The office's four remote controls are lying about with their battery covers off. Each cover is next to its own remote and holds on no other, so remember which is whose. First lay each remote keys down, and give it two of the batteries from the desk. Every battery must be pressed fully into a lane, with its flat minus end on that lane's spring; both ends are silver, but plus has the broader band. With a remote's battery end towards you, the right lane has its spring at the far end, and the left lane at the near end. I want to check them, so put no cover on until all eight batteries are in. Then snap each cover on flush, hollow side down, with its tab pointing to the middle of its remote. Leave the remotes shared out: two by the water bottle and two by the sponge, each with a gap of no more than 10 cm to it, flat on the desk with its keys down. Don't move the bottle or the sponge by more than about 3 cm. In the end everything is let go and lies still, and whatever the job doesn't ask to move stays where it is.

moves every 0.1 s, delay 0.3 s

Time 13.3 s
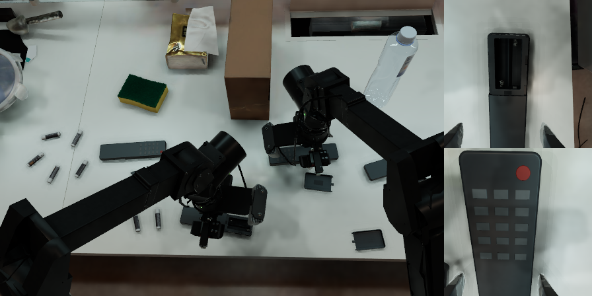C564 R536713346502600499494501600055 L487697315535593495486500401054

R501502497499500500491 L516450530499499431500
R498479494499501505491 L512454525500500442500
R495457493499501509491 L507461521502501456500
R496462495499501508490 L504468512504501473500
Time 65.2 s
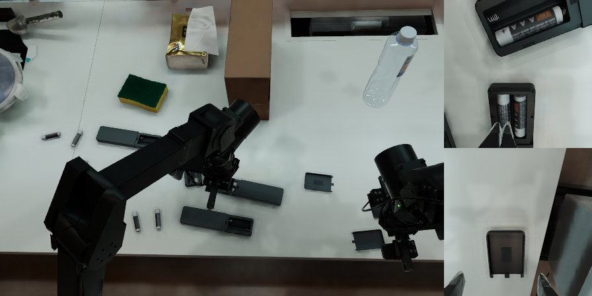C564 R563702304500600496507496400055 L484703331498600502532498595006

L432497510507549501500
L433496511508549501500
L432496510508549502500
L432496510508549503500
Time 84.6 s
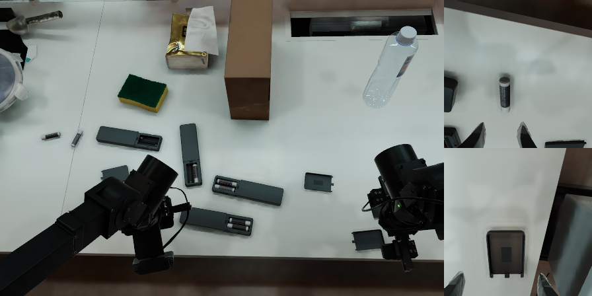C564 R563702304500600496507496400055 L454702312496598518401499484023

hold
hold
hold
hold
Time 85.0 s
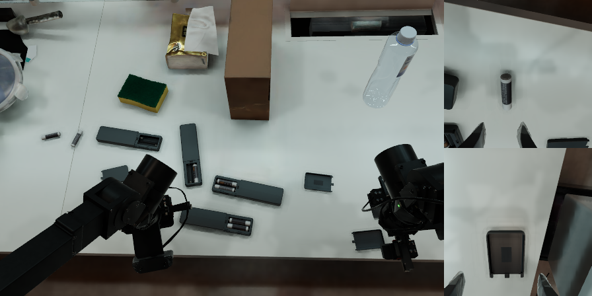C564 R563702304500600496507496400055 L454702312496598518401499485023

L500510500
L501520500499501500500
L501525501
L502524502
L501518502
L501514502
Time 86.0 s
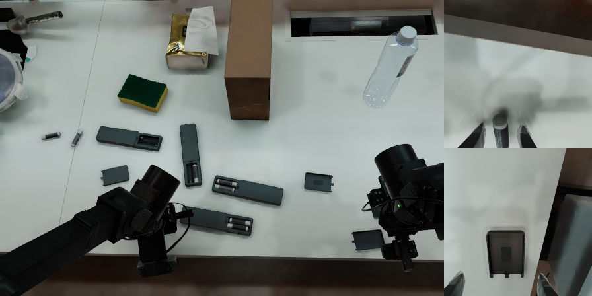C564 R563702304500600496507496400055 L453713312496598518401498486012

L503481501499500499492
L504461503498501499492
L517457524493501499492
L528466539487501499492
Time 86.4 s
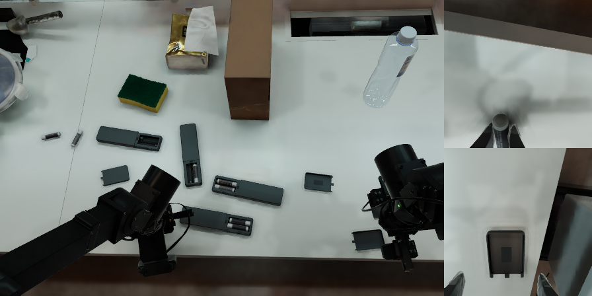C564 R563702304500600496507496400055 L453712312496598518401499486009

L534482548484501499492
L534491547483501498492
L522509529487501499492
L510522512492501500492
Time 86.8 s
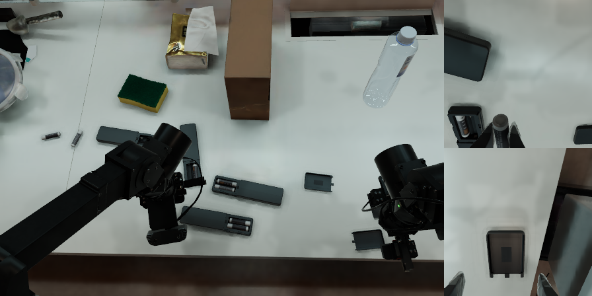C564 R563702304500600496507496400055 L464698327499600507401500487009

L502516500496501501492
L501505501
L501498501
L500498499
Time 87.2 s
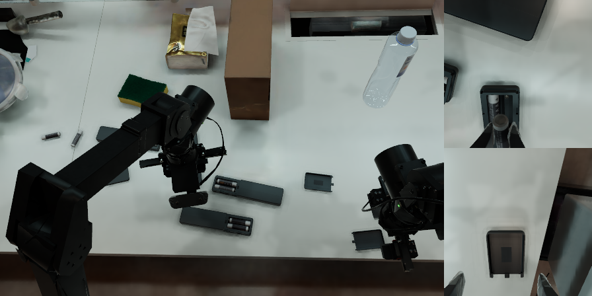C564 R563702304500600496507496400055 L471704335498600495401498488009

L500497499
L500498499
L500498499
L500498499
L500498499
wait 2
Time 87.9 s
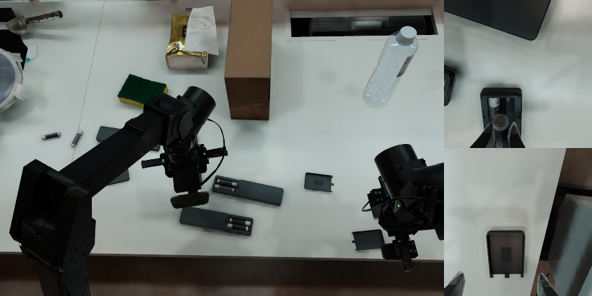C564 R563702304500600496507496400055 L471704335499600496401498488009

hold
L499507501
L498514501
L498517501
L499516502
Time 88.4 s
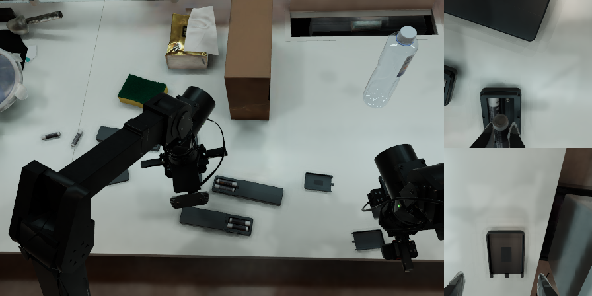C564 R563702304500600496507496400055 L471704335499600496401498488010

L500511502
L500507503
L499504504
L499503506
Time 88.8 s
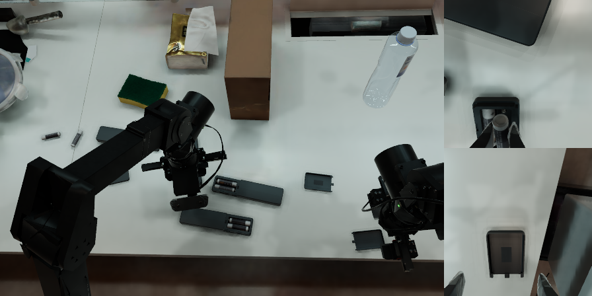C564 R563702304500600496507496400055 L470708335499600496401499488010

L499502507
L499502506
L498503503499500500514
L499503501499500500508
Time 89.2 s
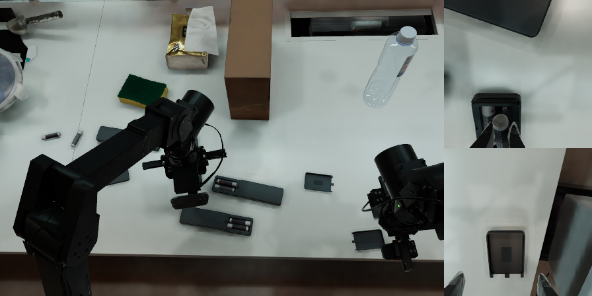C564 R563702304500600496507496400055 L470709337499600496401499488010

L499503501499500500505
L500503500
L500502500
L500502500
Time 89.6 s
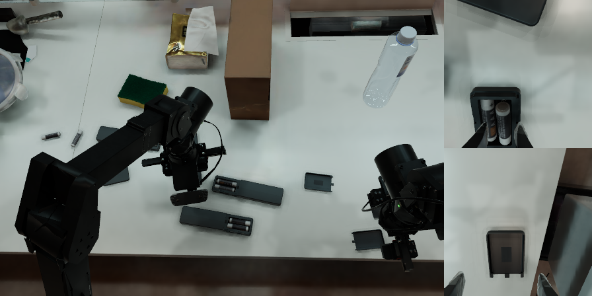C564 R563702304500600496507496400055 L470709338500600496401499488017

hold
L499495501
L499488502
L499490503500500500484
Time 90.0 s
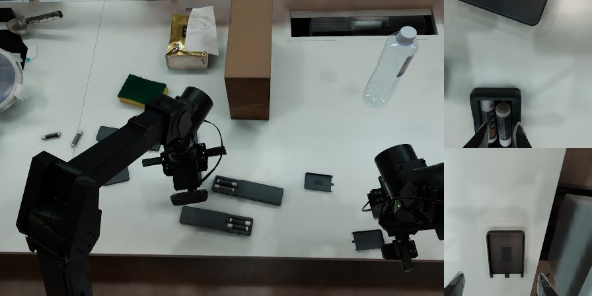C564 R563702304500600496507496400055 L470709338500600495401499488017

L499494502500500500484
L499502501500500500494
L500508501
L501513501
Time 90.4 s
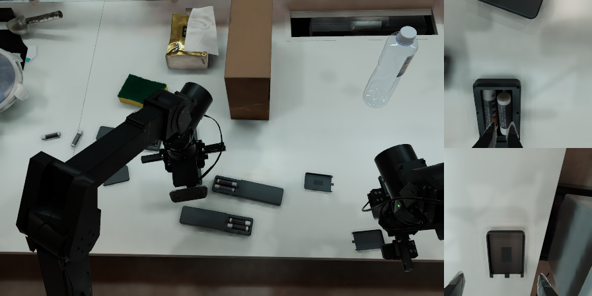C564 R563702304500600496507496400055 L470707339499600495401499488000

L500515500
L500513500
L500512500
L500508500
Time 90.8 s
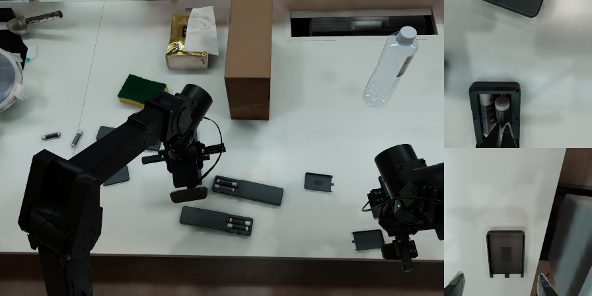C564 R563702304500600496507496400055 L470710339499600495401499488000

L500508501
L500508501
L500508501
L500507501
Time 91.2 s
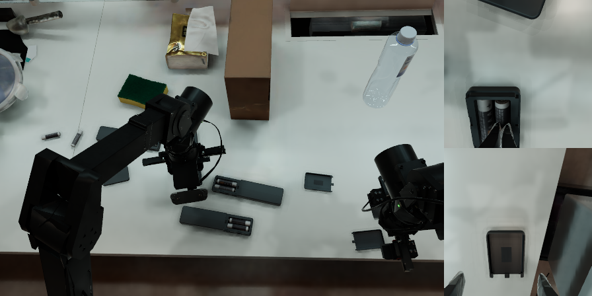C564 R563702304500600496507496400055 L470710339500600495401499488000

L500507501
L500508501
L500508501
L496487502501495500500
L491465503501490500500
L470464509502467499523
L452472513504448498523
L441488515503436497517
L443493515504434496500
L445494517504433494500
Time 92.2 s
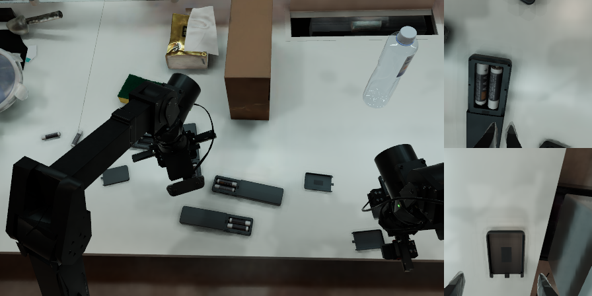C564 R563702304500600496507496400055 L461700343503600498411502455021

L446494518505433493500
L445495518504434491500
L446494518504434491500
L446494519504434489500
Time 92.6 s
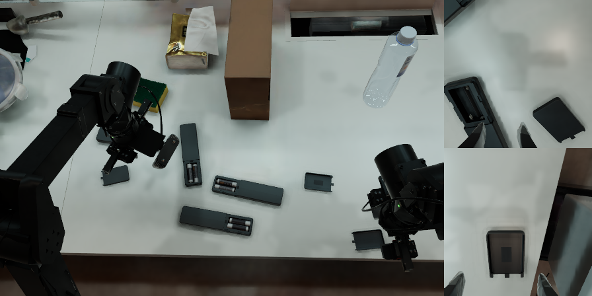C564 R563702304500600496507496400055 L439699350506600505473507404023

L446495520503434488500
L446497519503435487500
L447497518502436487500
L464509513502454490500
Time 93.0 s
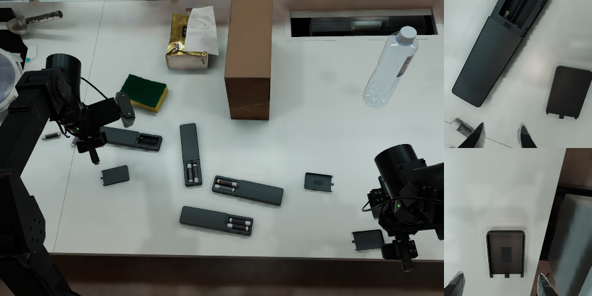C564 R563702304500600496507496400055 L417697358509598515553508416023

L478521509501470493500
L492517505501486496500
L499507505501494498500
L500499504
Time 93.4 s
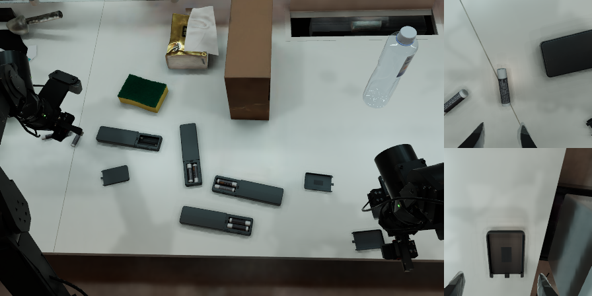C564 R563702304500600496507496400055 L400700363509597522593500463023

L500498504
L500499504
L500499503
L500499503
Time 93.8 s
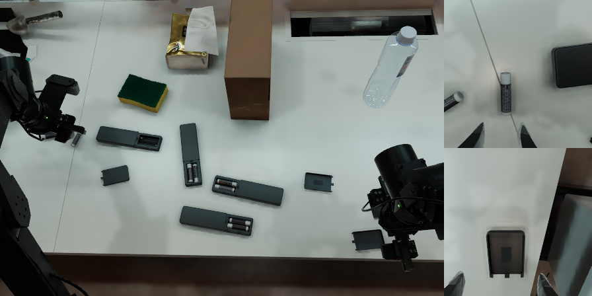C564 R563702304500600496507496400055 L401702363510597521594498466023

hold
hold
hold
hold
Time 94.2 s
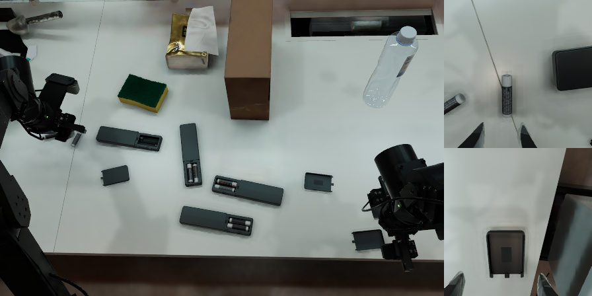C564 R563702304500600496507496400055 L401702364510597522594498467023

L500510500
L500520500
L501526499
L501526499
L500520501
L499516501
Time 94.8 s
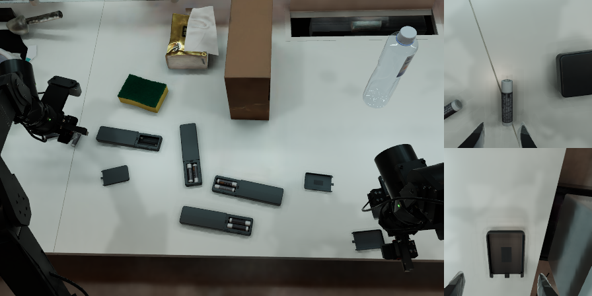C564 R563702304500600496507496400055 L401707364510597522594498467023

L499509500501499500478
L500505499500499500478
L498503498500499501489
L498502497499500502492
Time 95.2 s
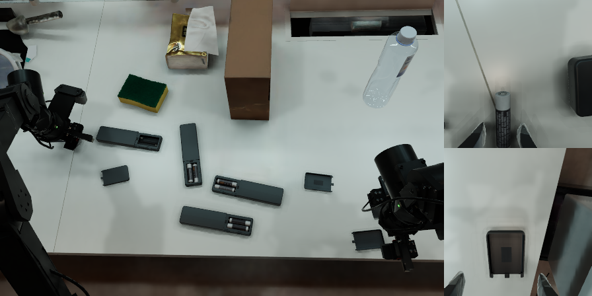C564 R563702304500600496507496400055 L401713365511597523594498467012

L499484497499501502492
L501466497499503502492
L522459499498522506492
L541463501497541510492
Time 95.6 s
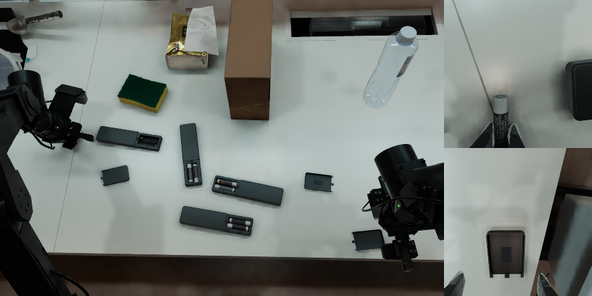C564 R563702304500600496507496400055 L401713364510597523595498467010

L555480498493553511492
L555489496492556511492
L552493497493556510492
L550495497492556509492
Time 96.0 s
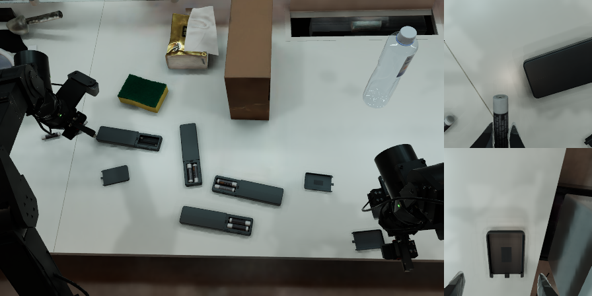C564 R563702304500600496507496400055 L414700365509598517574505433009

L549497497492555506492
L547501496491553505492
L530513495493536503492
L513524495496519502492
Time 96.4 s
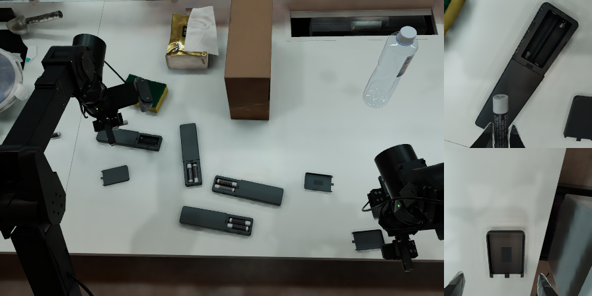C564 R563702304500600496507496400055 L435698365506600505513504401009

L500518497498506501492
L499507500
hold
L499499499
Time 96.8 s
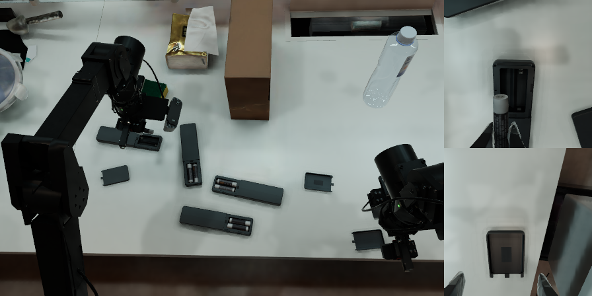C564 R563702304500600496507496400055 L444704363503600497481498402009

L499499499
L499499499
hold
hold
L500506499
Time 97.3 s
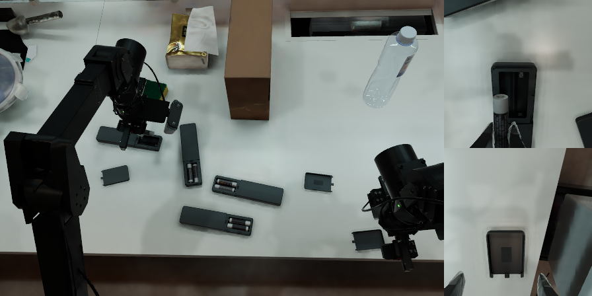C564 R563702304500600496507496400055 L444704363503600498480498402009

L500514498
L500516499
L501514500
L502509501
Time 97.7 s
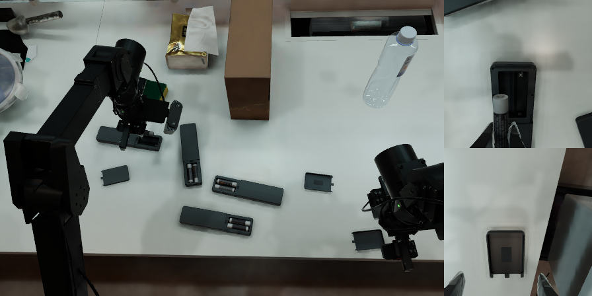C564 R563702304500600496507496400055 L443706363503600497480498402009

L502506500
L505503499
L507502498
L507502498
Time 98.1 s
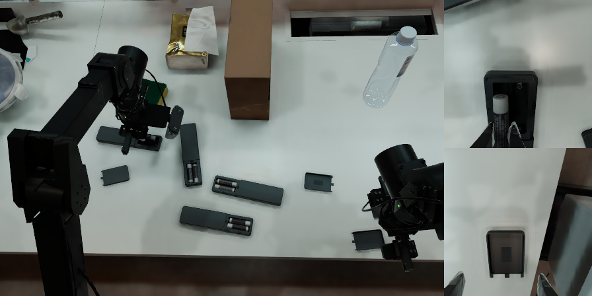C564 R563702304500600496507496400055 L444709363503600497480498402009

L507502498
L504501498500500500514
L502501499500499500508
L501501499500499500505
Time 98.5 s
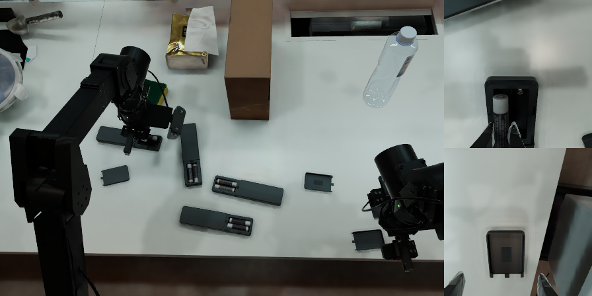C564 R563702304500600496507496400055 L445709362503600497480498402009

hold
hold
hold
hold
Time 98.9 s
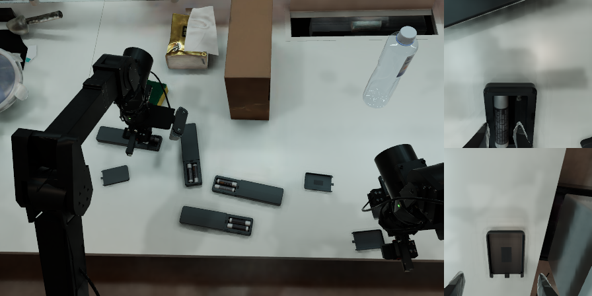C564 R563702304500600496507496400055 L446710362503600497480498402017

L501493500
L501487500
L501488500500500500484
L502492500500500500484
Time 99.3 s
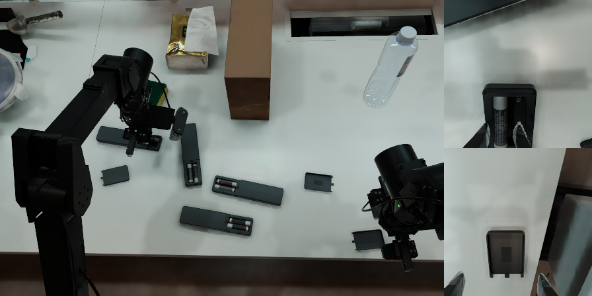C564 R563702304500600496507496400055 L446710362503600497481498402017

L501501499500500500494
L501508500
L500512500
L500513501
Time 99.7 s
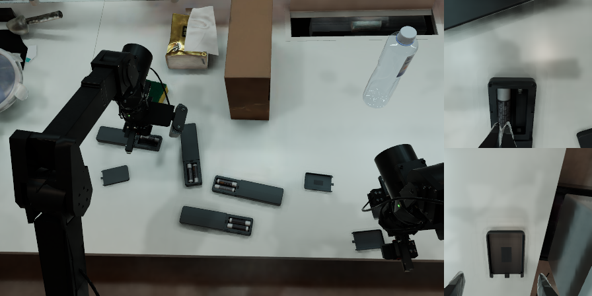C564 R563702304500600496507496400055 L446707362503600497481498402000

L500513500
L501513500
L501510500
L500508500
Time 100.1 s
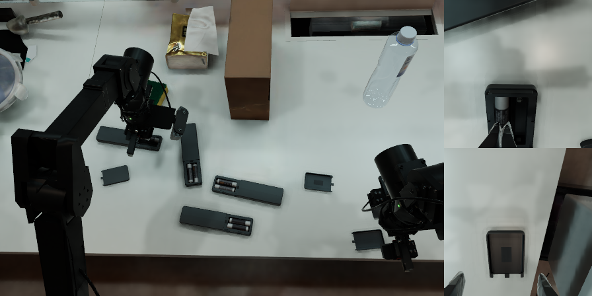C564 R563702304500600496507496400055 L446710362503600498481499402000

L500508500
L501508500
L501508500
L500508500
L500508500
L501508500
L497489500
L493470500499499501500
L468466501498494504523
L444470501498488506523
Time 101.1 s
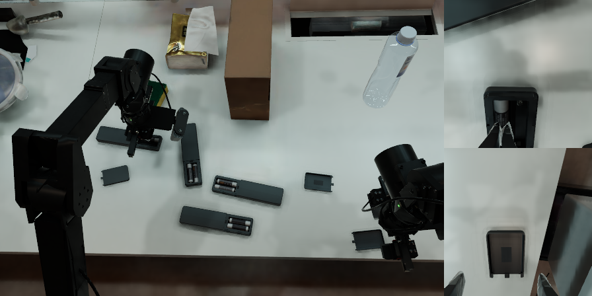C564 R563702304500600496507496400055 L446710362503600498481499402000

L425483501497484509517
L424489500498484509500
L428495501498486508500
L428496501498486508500
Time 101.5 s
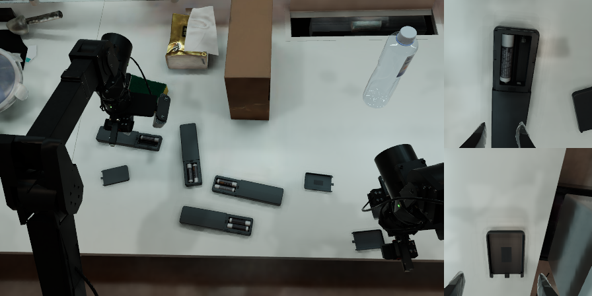C564 R563702304500600496507496400055 L429699365497600498494498400023

L429497502498486509500
L432498501499486509500
L454511499499490506500
L473522498499494503500
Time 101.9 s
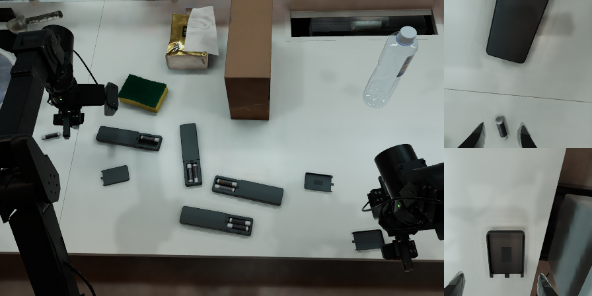C564 R563702304500600496507496400055 L401697367487599496515498401023

L490518500
L498509502
L500501502
hold
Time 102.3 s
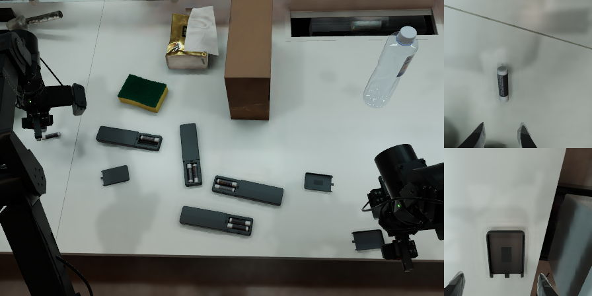C564 R563702304500600496507496400055 L387702367482598493525498403023

hold
hold
hold
hold
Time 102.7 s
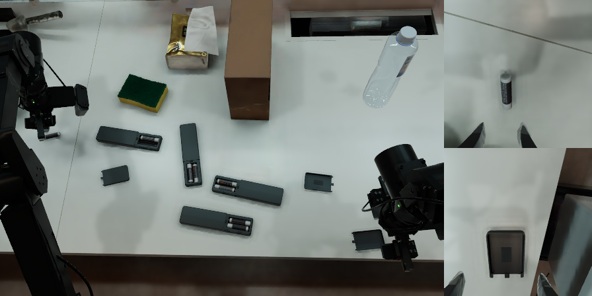C564 R563702304500600496507496400055 L388702368482598494524499403023

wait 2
R502510500 L500511499
R504520501 L500521500
R503526501 L499525501
R501525503 L499524503
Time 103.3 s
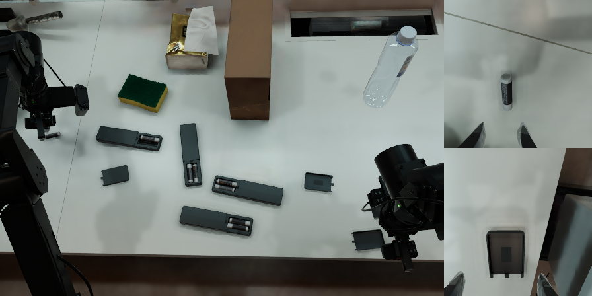C564 R563703304500600496507496400055 L388703367482598493524498403023

R500520503 L499520502
R500516503 L499516501
R500510502501499500474 L500509501501501500478
R501505501501499500474 L500504501501501500478
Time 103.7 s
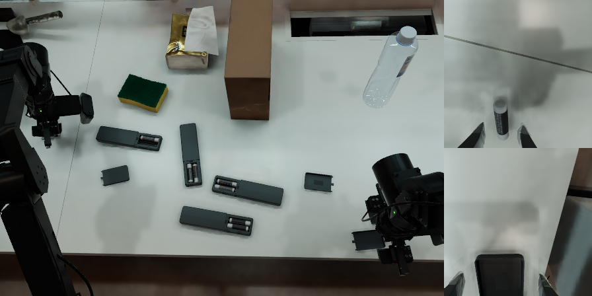C564 R564712304500600496506496400055 L388712367482598493524497403023

R501503497499499500484 L500503500500500500489
R501502495498499500492 L500502500500500500492
R499481496498497501492 L505482500500501499492
R497461497498494502492 L509461499500502499492
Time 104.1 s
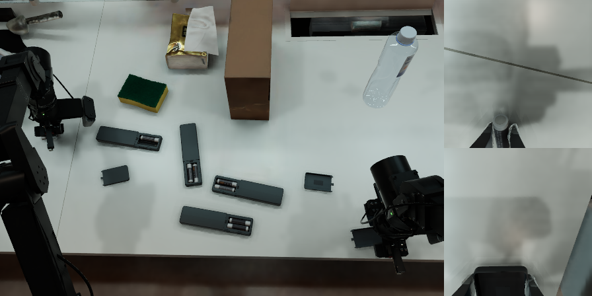C564 R564713306500600499507499400037 L388713367482598494524498403010

R482458505501475512490 L536459496499508496492
R469468509503457521490 L560466492499512493492
R461480511508447527490 L578481491499516491492
R459485514513445528490 L581489491500517490492
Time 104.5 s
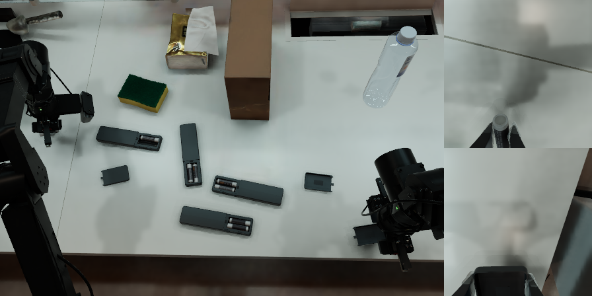C564 R561702306495600499518500402037 L390704367483598494522498403010

R458488516520446528490 L577491491501516491492
R457487518525447529490 L574491492502515492492
R457486519531450529490 L574493493502515492492
R457485519535452530490 L573496493502514492492
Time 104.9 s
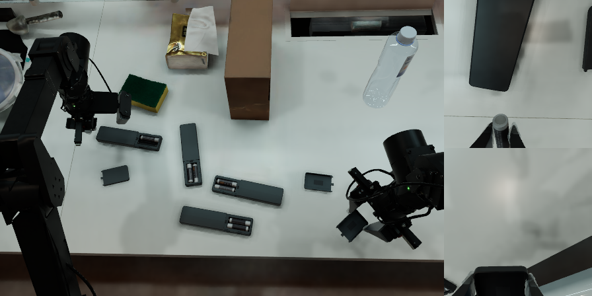C564 R546696310463593498569526432037 L421700362493600494500494400010

R457484519540456530490 L550510495502509494492
R457483518543459530490 L527522498502505496492
R456482518547464530490 L507516501
R457482518549467530490 L501505504
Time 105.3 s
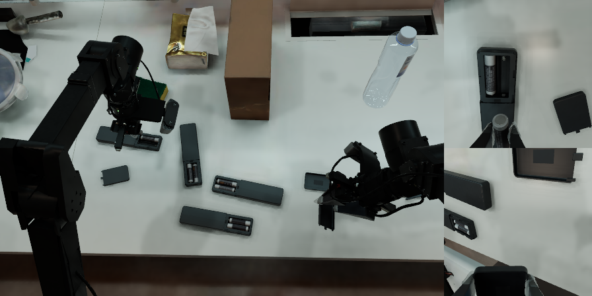C564 R531691315434575501575566496037 L448700358502600496480496402010

R457481518553472530490 L501499502
R458480518555475530490
R459478518556481530490
R461477517557485529490
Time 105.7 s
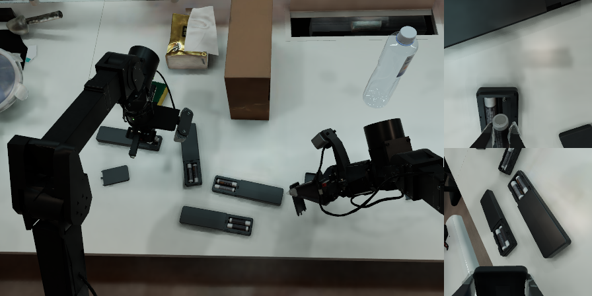C564 R517688320412547505541568561037 L449704358503600497480498402010

R468477514549491525490
R475478510541495521490
R487484505524497513490
R495489501512498506490
